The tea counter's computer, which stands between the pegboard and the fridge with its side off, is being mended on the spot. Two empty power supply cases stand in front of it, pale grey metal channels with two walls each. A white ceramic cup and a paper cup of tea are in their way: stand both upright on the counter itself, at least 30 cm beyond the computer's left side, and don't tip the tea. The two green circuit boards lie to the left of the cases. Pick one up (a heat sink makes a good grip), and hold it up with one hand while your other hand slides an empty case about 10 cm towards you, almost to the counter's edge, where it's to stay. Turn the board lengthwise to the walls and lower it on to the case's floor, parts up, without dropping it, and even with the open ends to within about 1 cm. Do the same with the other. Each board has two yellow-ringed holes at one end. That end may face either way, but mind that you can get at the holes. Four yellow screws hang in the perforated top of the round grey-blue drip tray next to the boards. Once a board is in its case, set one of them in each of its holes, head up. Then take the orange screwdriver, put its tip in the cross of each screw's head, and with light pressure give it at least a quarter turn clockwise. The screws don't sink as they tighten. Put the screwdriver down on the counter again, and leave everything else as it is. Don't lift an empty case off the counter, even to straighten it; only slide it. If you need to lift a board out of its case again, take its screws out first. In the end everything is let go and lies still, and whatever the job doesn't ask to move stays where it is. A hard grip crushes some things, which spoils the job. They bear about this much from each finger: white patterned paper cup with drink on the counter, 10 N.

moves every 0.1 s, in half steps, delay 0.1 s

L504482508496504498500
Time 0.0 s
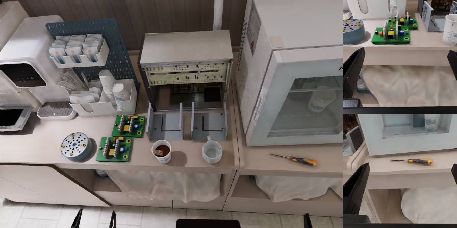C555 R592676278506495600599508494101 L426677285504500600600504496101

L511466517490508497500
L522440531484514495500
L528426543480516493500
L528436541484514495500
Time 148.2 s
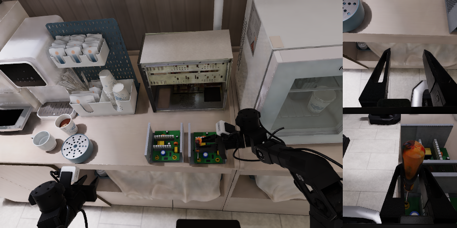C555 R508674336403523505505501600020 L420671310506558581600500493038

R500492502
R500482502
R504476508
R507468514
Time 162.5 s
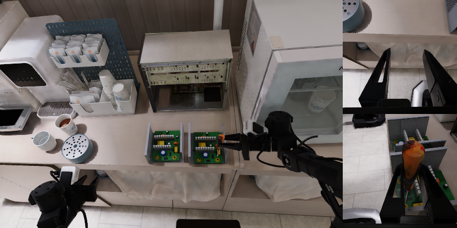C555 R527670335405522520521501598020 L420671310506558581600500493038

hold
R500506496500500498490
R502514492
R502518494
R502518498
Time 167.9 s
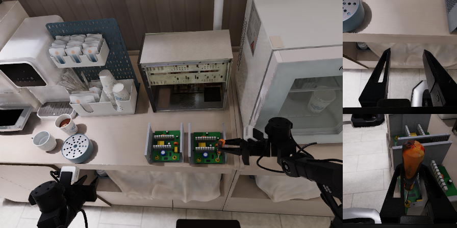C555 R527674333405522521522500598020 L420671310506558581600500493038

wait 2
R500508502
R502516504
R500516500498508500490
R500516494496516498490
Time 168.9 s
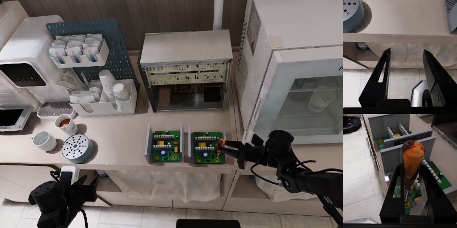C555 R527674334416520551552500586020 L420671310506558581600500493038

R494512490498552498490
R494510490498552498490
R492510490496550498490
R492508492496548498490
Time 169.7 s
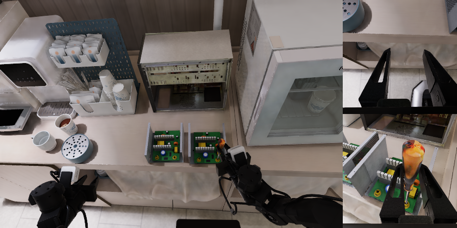C555 R528674334473520594596502527020 L420671310506558581600500493038

R484506499496552498490
R486504501498552498490
R486502501498546498490
R488502503498540498490
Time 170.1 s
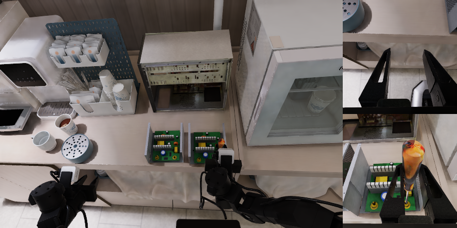C555 R528674334512520597599504487020 L420671310506558581600500493038

R490500502498532498490
R490500502498526498490
R492500504498520498490
R492500504498516498490
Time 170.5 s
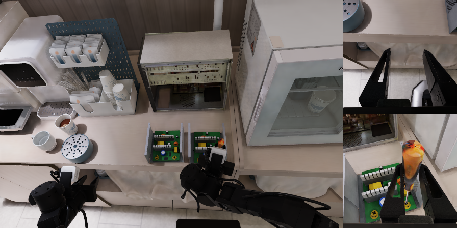C555 R528674334536521591593503463020 L420671310506558581600500493038

R494500502498516498490
R494500502498514498490
R492500502498512498490
R494500502498512500490
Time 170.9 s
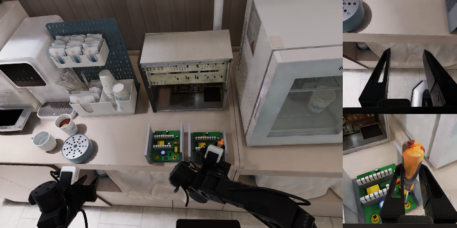C555 R528674334544521587589503454020 L420671310506558581600500493038

R494500502498512498490
R496500502498510498490
R498492500498506496490
R502484500498504498490
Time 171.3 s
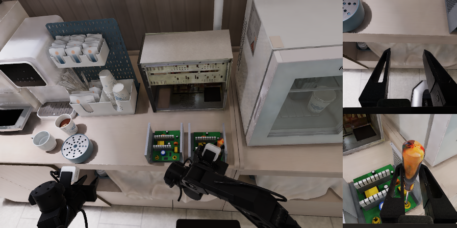C555 R528674335552522583585501447020 L420671310506558581600500493038

R504476502
R504470506
R504478504
R504486502
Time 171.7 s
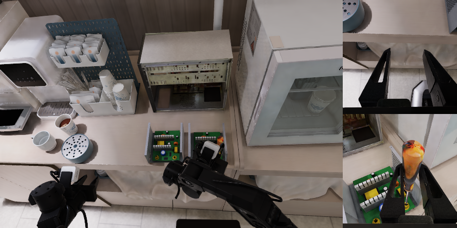C555 R528671335552522583585501447020 L420671310506558581600500493038

R502494500
R502496500
hold
hold
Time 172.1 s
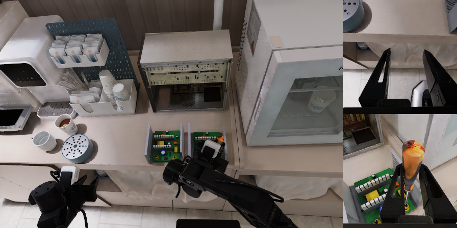C555 R528670335552522583584501446020 L420671310506558581600500493038

hold
R501496482500494500490
R500492464500488500490
R521492433494490506490
R536496414487492513490
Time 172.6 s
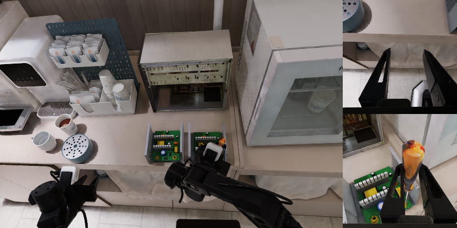C555 R529669329548525584586504450020 L420671310506558581600500493038

R573516438473514521490
R600530465466536532490
R598528491471538527490
R578522496479530523490
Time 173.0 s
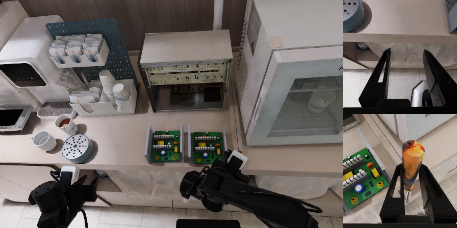C555 R545675320553550568576507435020 L420671310506558581600500493038

R566520497483528527490
R564522499483528529490
R588532504482538539490
R608538505480548549490
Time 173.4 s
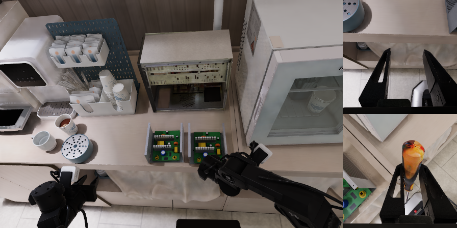C555 R557681319551570549559512420020 L420671310506558581600500493038

R622540506483554555490
R621540508487552557490
R611538509493548552490
R601534509494544546490
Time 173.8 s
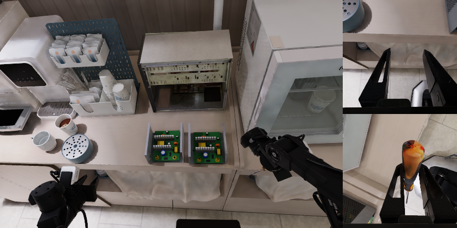C555 R576688321535590527526518405020 L420671310506558581600500493038

R578528506498534536490
R562522507501526528490
R565524513504528532490
R577530518506536540490
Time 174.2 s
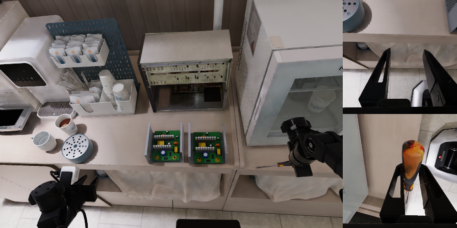C555 R591693323515597520500521402020 L420671310506558581600500493038

R589540526508540542490
R586550530508538542490
R555550523505524526490
R527548515500510510490
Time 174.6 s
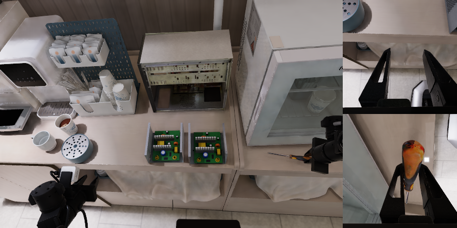C555 R606701328493596525470522407020 L420671310506558581600500493038

R500528506
R498512502
hold
hold
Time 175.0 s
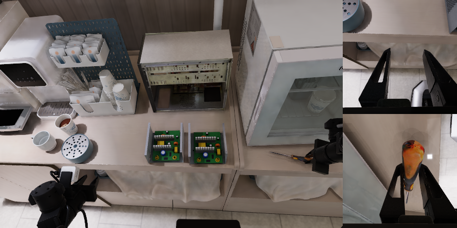C555 R607706329491596525467521408020 L420671310506558581600500493038

hold
R500512500
R502524500502500498490
R500526498
R500522498
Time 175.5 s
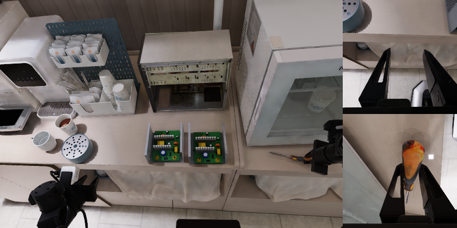C555 R607708330491596527468523408020 L420671310506558581600500493038

R500514498
R500506500
hold
R500504498
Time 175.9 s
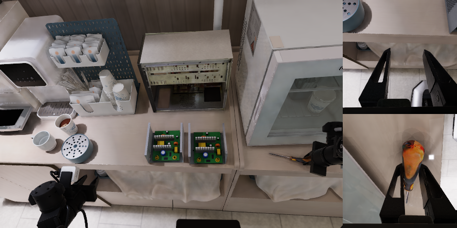C555 R607709330491596527468523408020 L420671310506558581600500493038

R502504498
R502504498
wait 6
R500502500498500500514
R500502500498500500513
R500502500498500500511
R500494502
R500494502
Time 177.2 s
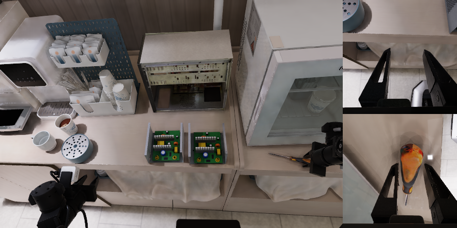C555 R607711329491596526468521408031 L420671310506558581600500493038

R500494500
R502478496
R504464492
R505434482
R504416468
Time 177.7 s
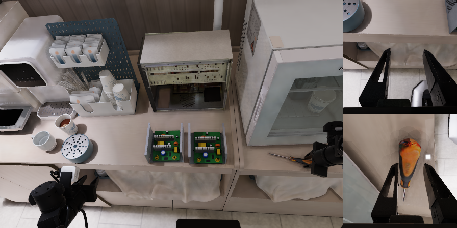C555 R607707327491597523468519407032 L420671310506558581600500493038

R499406442504500500515
R494408420504500500515
R492418416504500500518
R490426424504500500511
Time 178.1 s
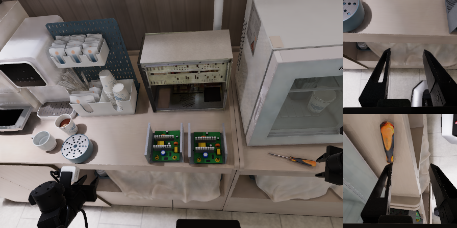C555 R607689312491597524468520407050 L420671310506558581600500493038

R491446446504500500509
R494462464
R497480486
R500492498
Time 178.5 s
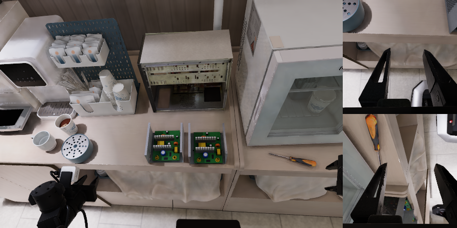C555 R606682304492597524468521407059 L420671310506558581600500493038

R498496502
hold
hold
hold
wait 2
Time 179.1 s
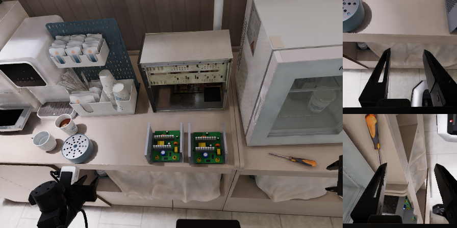C555 R605681304492597525468521407059 L420671310506558581600500493038

hold
hold
hold
hold
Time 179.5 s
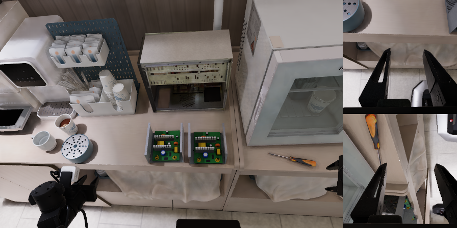C555 R605681304491597525468521407059 L420671310506558581600500493038

hold
hold
hold
hold
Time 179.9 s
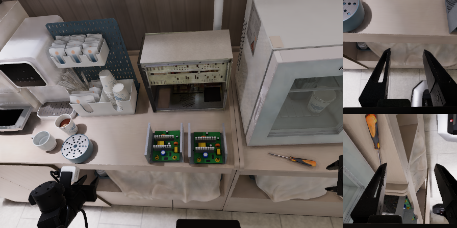C555 R605681304491596525468521408059 L420671310506558581600500493038

hold
hold
hold
hold
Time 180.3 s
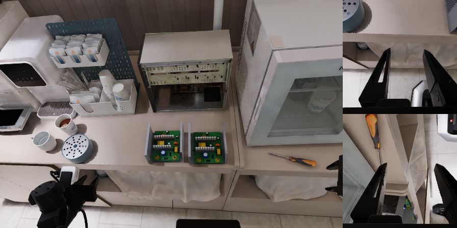C555 R605681304491596525468521408059 L420671310506558581600500493038

done
